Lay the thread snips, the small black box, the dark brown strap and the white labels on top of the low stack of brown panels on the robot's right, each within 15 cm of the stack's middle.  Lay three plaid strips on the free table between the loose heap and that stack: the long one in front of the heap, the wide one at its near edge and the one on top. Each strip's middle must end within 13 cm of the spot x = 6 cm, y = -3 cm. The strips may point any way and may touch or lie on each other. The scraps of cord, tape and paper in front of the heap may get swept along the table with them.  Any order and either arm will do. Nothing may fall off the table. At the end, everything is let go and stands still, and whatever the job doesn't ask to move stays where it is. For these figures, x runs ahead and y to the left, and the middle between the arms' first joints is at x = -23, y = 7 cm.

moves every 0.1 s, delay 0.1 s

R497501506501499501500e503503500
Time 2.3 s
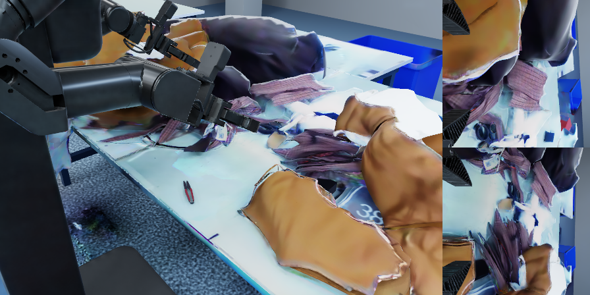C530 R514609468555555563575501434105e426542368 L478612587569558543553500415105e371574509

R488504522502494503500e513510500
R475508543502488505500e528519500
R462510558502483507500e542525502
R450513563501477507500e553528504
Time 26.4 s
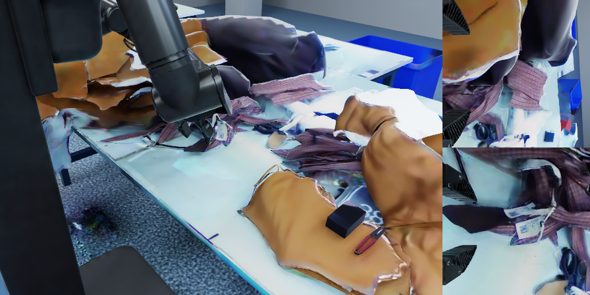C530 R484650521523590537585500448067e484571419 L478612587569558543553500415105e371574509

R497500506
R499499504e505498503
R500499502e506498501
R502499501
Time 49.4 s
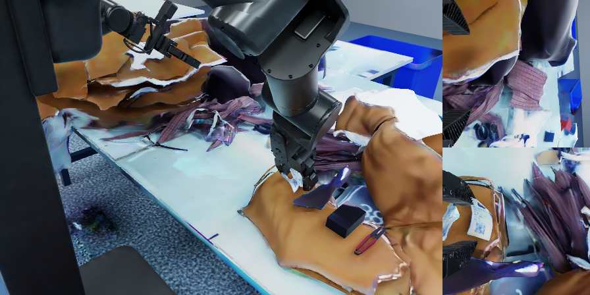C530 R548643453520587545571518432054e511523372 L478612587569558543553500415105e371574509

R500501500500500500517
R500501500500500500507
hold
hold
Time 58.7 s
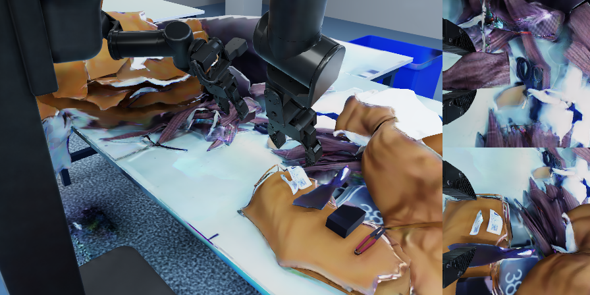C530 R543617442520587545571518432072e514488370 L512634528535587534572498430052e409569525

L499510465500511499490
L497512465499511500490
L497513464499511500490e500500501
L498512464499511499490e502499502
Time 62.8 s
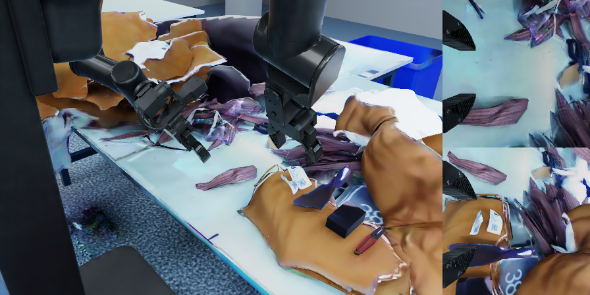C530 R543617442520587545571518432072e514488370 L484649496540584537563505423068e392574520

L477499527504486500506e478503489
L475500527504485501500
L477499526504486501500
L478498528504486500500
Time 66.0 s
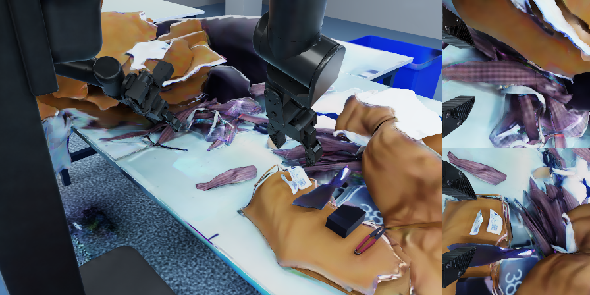C530 R543617442520587545571518432072e514488370 L455652545519578560588514455074e365572519

L507517517
L507514516
L507513513
L508513513
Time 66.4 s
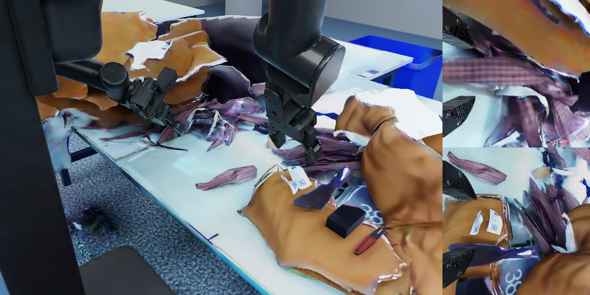C530 R543617442520587545571518432072e514488370 L458659551519578560588514454074e368573520

L505507508500500500460
L502501504500500500460
L500500502500500500460
L498501501500500500460
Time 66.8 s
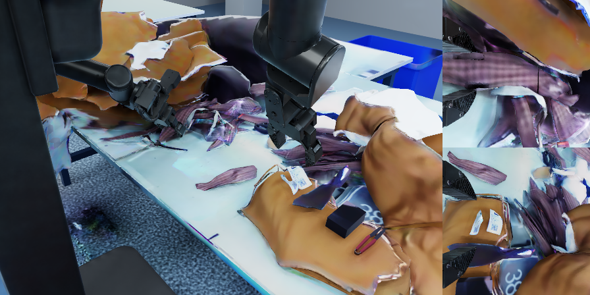C530 R543617442520587545571518432072e514488370 L460661553520578560588513454056e371573520

L498501501500500500460
L499501500500500500460
L497489493
L496477485
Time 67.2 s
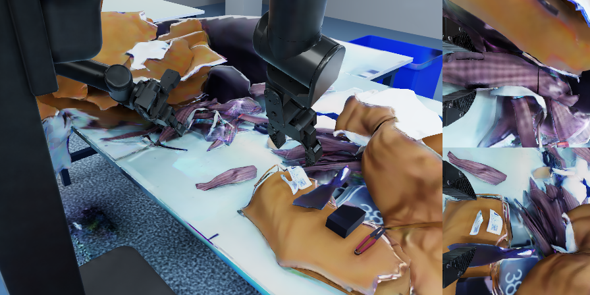C530 R543617442520587545571518432072e514488370 L459660553519577560588513454056e370573520

L500472481
L501474481
L501485488
L502495494e498500494
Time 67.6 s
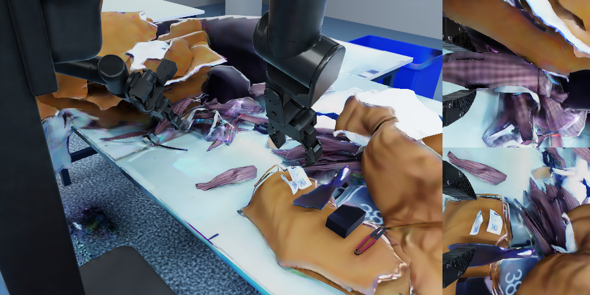C530 R543617442520587545571518432072e514488370 L458651547519577560588514454056e366572520

L500499498e499501495
L501498499
L502498500
L502498500
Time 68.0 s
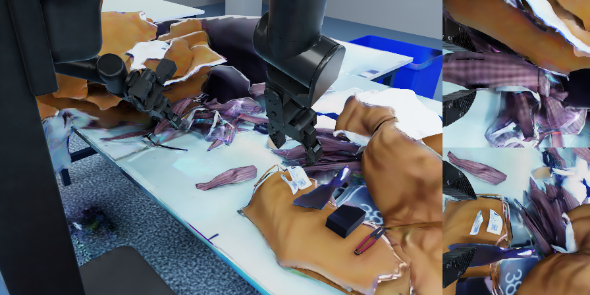C530 R543617442520587545571518432072e514488370 L458650546520578560588513454056e365572518

L502499500
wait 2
L495493490
L488486480
L483485472
L482486472e481496479
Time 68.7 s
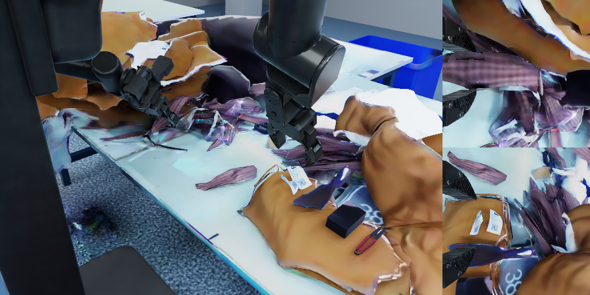C530 R543617442520587545571518432072e514488370 L455646542520577560588513454056e362571517

L483485472e481495475
L482486471
L485485472
L488486469
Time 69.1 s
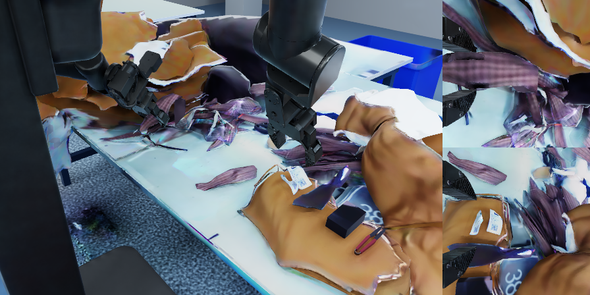C530 R543617442520587545571518432072e514488370 L449640531520577561588513454056e355569509

L502491469499505500490e495497473
L514496469498509500490e502500474
L520501476498508501490
L526503481500509500490
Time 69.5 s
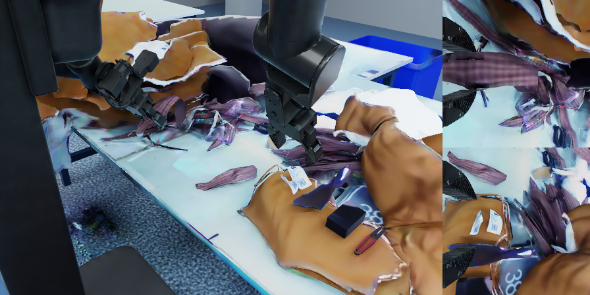C530 R543617442520587545571518432072e514488370 L452637518525578557583513446056e355569501

L530503481500510499490
L529504480499510500490e518506494
L530503481500510500490e520506494
L529504482500509499490
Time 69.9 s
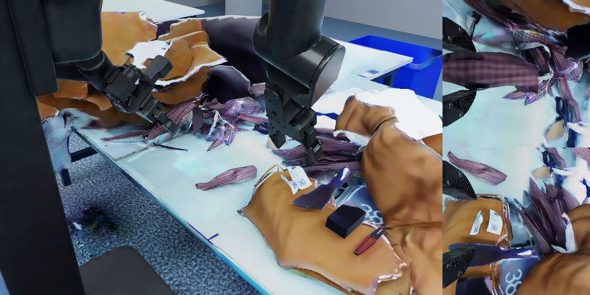C530 R543617442520587545571518432072e514488370 L463638512533578553575512435056e362571500

L529504482500509499490
L529504482500509500490
L529503481500510500490
L529504481500510500490
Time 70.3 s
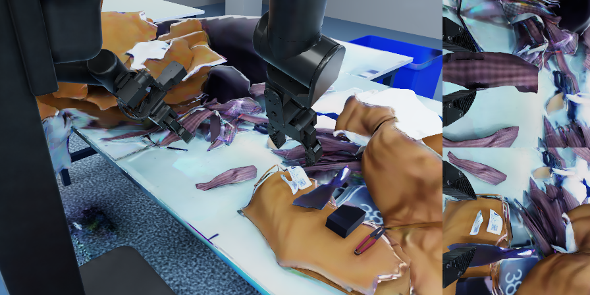C530 R543617442520587545571518432072e514488370 L476640503541578547565511425056e372574500

L525510481500510500490
L522514481500510499490e521503512
L512521483500506500490e518502510
L506524486
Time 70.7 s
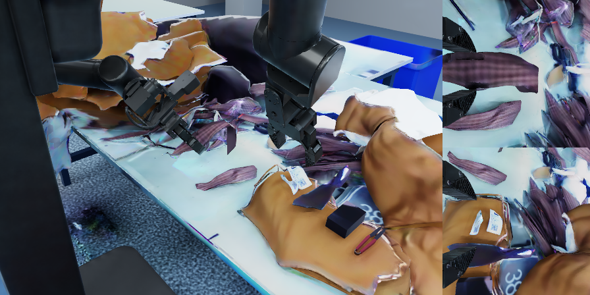C530 R543617442520587545571518432072e514488370 L484644496547578542556510418056e379575501

L501516490
L498513492
L498515493e507501504
L496517492e508501506
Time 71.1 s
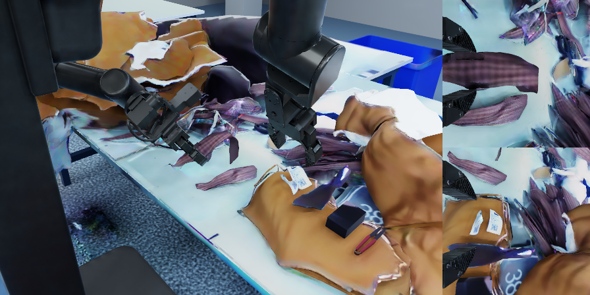C530 R543617442520587545571518432072e514488370 L485652492547578541556510418056e382575501

L497512497
L497510497
L498509495
L497509495
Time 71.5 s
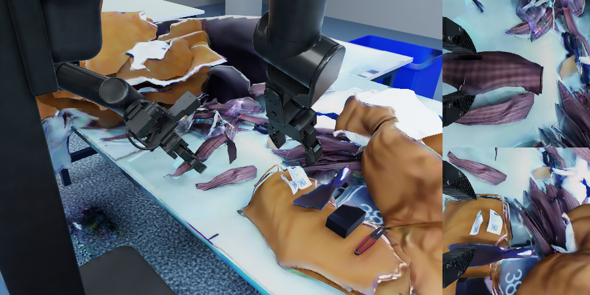C530 R543617442520587545571518432072e514488370 L484656491547578542555511417056e384575502

L497509496e507500507
L497509496e507501508
L499507499
L498506497
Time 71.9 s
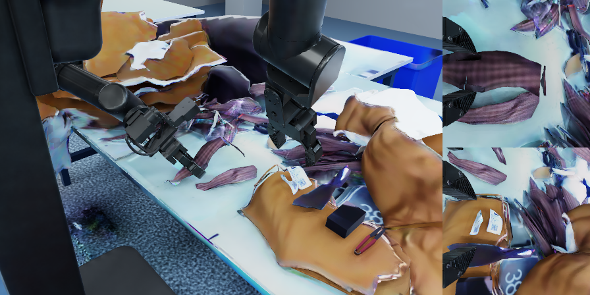C530 R543617442520587545571518432072e514488370 L483659490547578542555511417056e386575503

L499503497500500500515
L499501498500500500515
L499500498500500500513e504500507
L499500498500500500506e504500507
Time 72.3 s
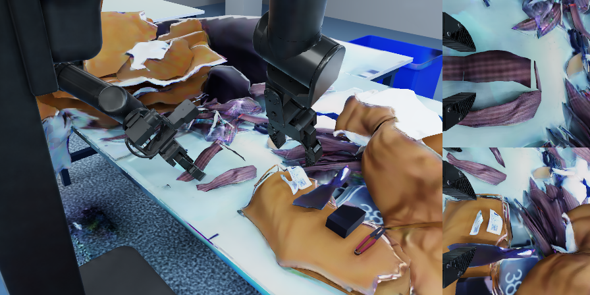C530 R543617442520587545571518432072e514488370 L483660489547578541556511418066e386575503

hold
hold
L498501500
L499501500
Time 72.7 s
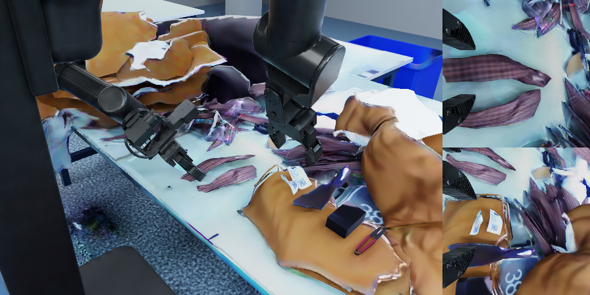C530 R543617442520587545571518432072e514488370 L483659489547578542555511417069e387575504

hold
hold
hold
hold
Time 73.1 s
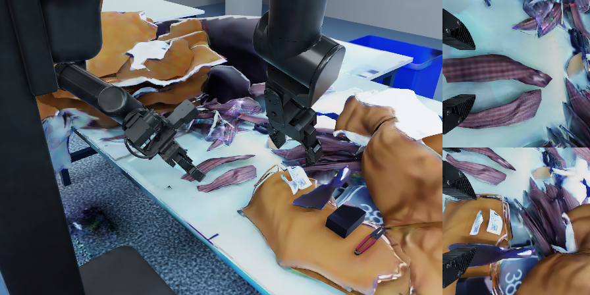C530 R543617442520587545571518432072e514488370 L483660489547578542555511417069e387575505

hold
hold
hold
hold
hold
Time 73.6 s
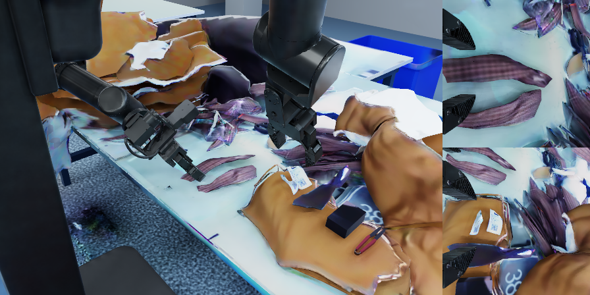C530 R543617442520587545571518432072e514488370 L483660489547578542555511417069e387575505

hold
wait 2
L494484496
L488467493
L481471495499498498500
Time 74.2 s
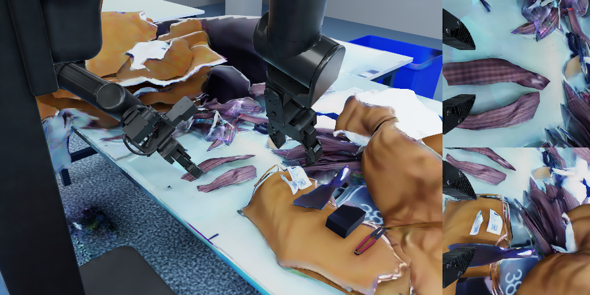C530 R543617442520587545571518432072e514487370 L481655489546578543556512418069e385575506

L476481503499495497500
L470494511499493497500
L471498513499493496500
L468502515499493496500
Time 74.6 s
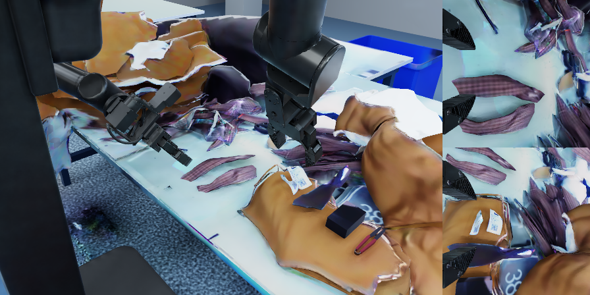C530 R543617442520587545571518432072e514487370 L471648492547576546562508422069e374575508

L470501516499492496500e468493496
L470501516500492497495e469492494
L468502516499492497495
L469502517500492496494
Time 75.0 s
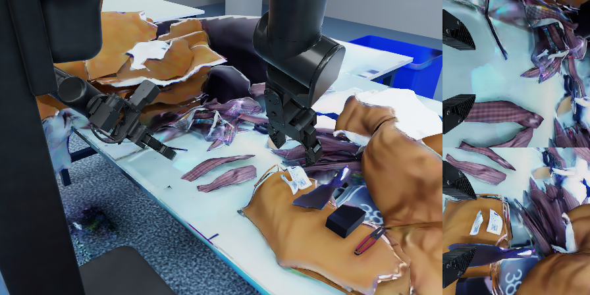C530 R543617442520587545571518432072e514487370 L459649499546573551571504430068e362572509

L470501517500492496500
L470502516499494497500
L470502519500496498500e474488500
L472502520e475487503
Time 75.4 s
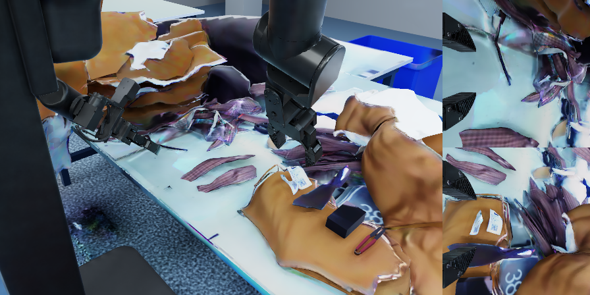C530 R543617442520587545571518432072e514487370 L447649507544571555578500437063e353568511

L470502520
L472501521
L473501521
L474502521
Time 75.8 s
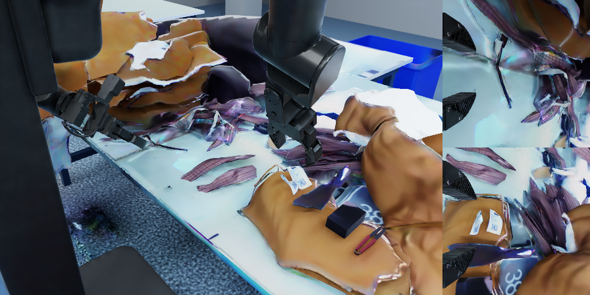C530 R543617442520587545571518432072e514487370 L436650515544571555578500438063e344563515

L474502521
L473502521
L474502521
L485501512e490490503
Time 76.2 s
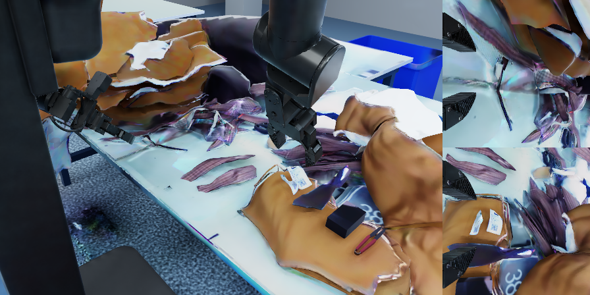C530 R543617442520587545571518432072e514487370 L425651524544571555579500438063e338557521

L488501511e491492500
L485501512
L484502514
L490502508
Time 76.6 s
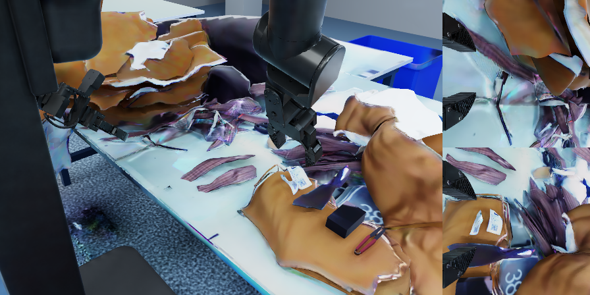C530 R543617442520587545571518432072e514487370 L419652529544571555579500438063e334553523

L492501506
L492501506
L492501507
L494501506
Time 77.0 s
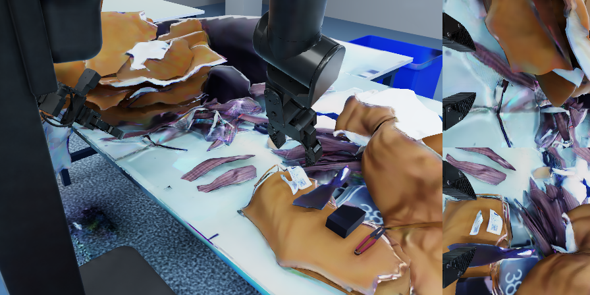C530 R543617442520587545571518432072e514487370 L415652532544571555579500438063e333551525

L494501505
L494501504
L494501505
L496501504
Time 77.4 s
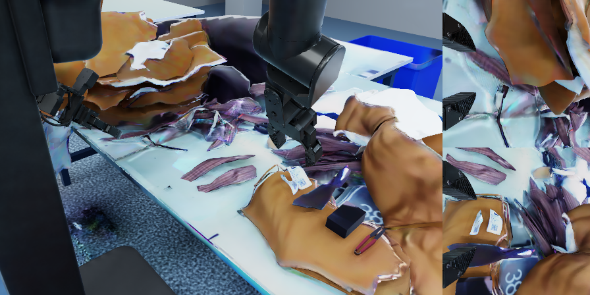C530 R543617442520587545571518432072e514487370 L413653534544571555579500438063e332550526

L498501502
hold
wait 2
L501505507500504500500
L501510515500509500500
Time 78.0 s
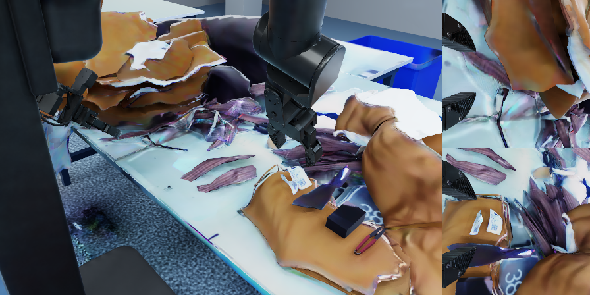C530 R543617442520587545571518432072e514487370 L412653535545571555578499437063e332550527

L501513519501506500500
L502514516
L503515515
L503515518
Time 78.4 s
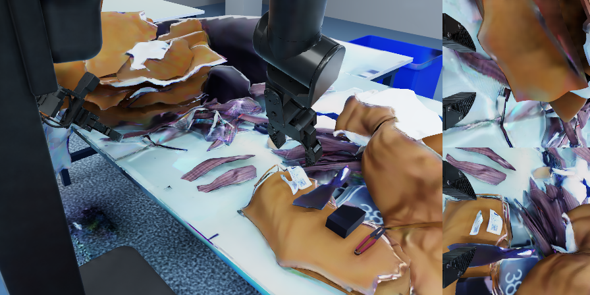C530 R543617442520587545571518432072e514487370 L413659539549571550573498431062e333550529

L507509507
L512502496502497501500
L516501486500497501500
L519501478499498501500
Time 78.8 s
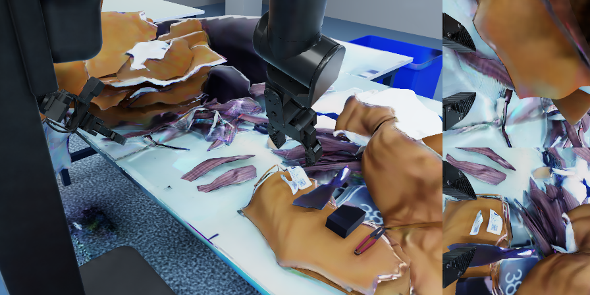C530 R543617442520587545571518432072e514487370 L417662539547571553575500434063e336554526

L517501474499498501500
L517501473
L516501474498499501500
L516501476498498501500e508510479
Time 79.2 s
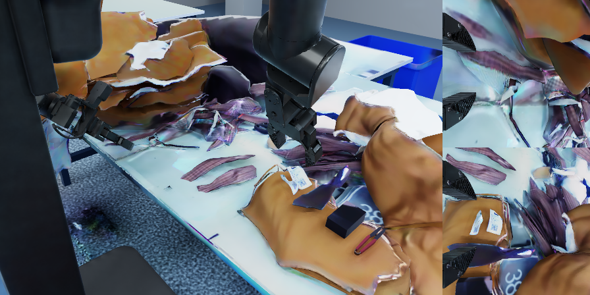C530 R543617442520587545571518432072e514487370 L424661530545571554577500436063e339558520

L511501484e504506484
L507501486
L508501487500499501500
L509501484
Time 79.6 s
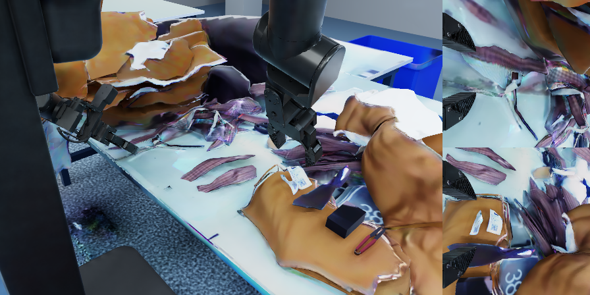C530 R543617442520587545571518432072e514487370 L428661523543572554578500438063e341561515

L506501490
L505501492500499501500
L505501492
L506501490
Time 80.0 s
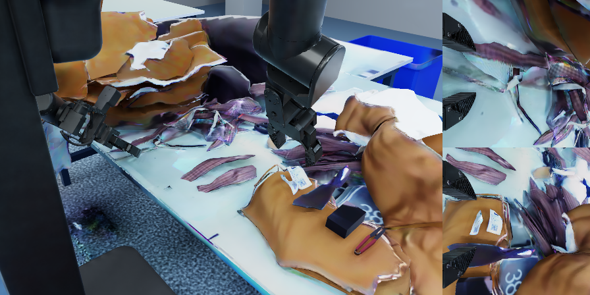C530 R543617442520587545571518432072e514487370 L431662520542573555579500439063e344563511

L504501493
L504501492
L505500493499500500500
L505500494
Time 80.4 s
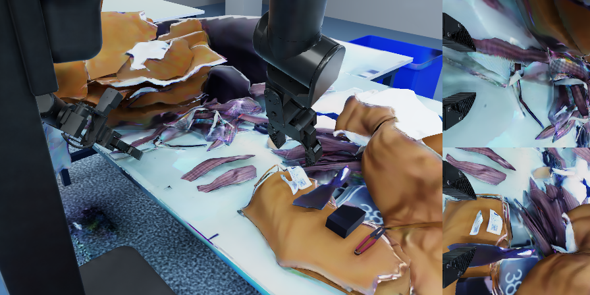C530 R543617442520587545571518432072e514487370 L432662517542573554580500439063e345564509

L503499497
L502500498
hold
hold
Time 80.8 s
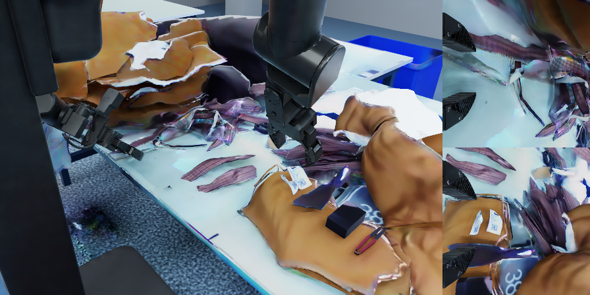C530 R543617442520587545571518432072e514487370 L433662516541573554580499440063e345564509

hold
hold
hold
hold
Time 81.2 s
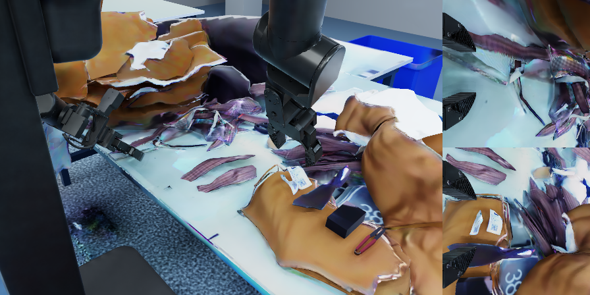C530 R543617442520587545571518432072e514487370 L433662515542573554580499439063e345564510

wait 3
L500486506
L500473512
L507479521
L512491528501499499500
L517496534
